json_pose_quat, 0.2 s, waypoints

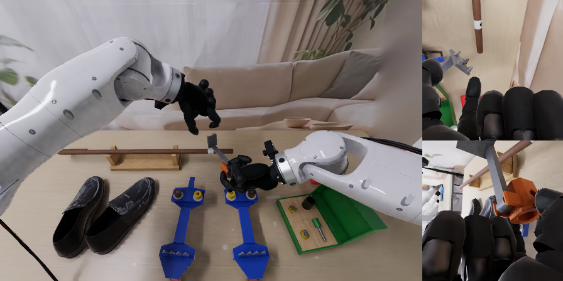R 468 -64 176, 65 25 -71, 40 -92 4, 29, tips -13 -129 202, 6 -168 204, -4 -124 120, -5 -129 104, 21 -117 96. L 556 20 273, -17 -1 -99, 59 -80 -9, 42, tips -25 133 205, -1 177 197, -4 128 108, 4 136 94, 15 128 80. Camera 161 -10 622, 70 1 -72, 0 -100 -1
{"right": {"position": [0.468, -0.064, 0.176], "rotation": [0.060, -0.905, -0.195, -0.373], "gripper": 0.029, "thumb": [-0.013, -0.129, 0.202], "index": [0.006, -0.168, 0.204], "middle": [-0.004, -0.124, 0.120], "ring": [-0.005, -0.129, 0.104], "little": [0.021, -0.117, 0.096]}, "left": {"position": [0.556, 0.020, 0.273], "rotation": [0.023, -0.945, -0.317, 0.081], "gripper": 0.042, "thumb": [-0.025, 0.133, 0.205], "index": [-0.001, 0.177, 0.197], "middle": [-0.004, 0.128, 0.108], "ring": [0.004, 0.136, 0.094], "little": [0.015, 0.128, 0.080]}}

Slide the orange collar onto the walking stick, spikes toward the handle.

{"right": {"position": [0.464, -0.056, 0.180], "rotation": [0.065, -0.898, -0.212, -0.379], "gripper": 0.000, "thumb": [-0.013, -0.130, 0.202]}, "left": {"position": [0.554, 0.016, 0.266], "rotation": [0.026, -0.947, -0.310, 0.078], "gripper": 0.045}}
